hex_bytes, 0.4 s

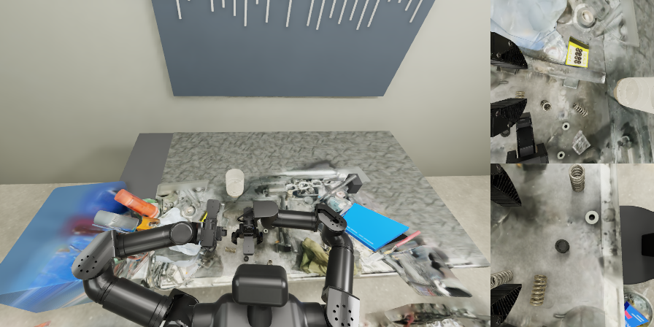R 40 1106 466, 0 100 -1, -100 0 -2, 98. L -101 969 458, 6 89 45, 100 -2 -8, 40. Camera 1199, 2 74 68, 100 -3 0

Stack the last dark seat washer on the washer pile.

7317FC7E080680A8140108008008008008008009CD
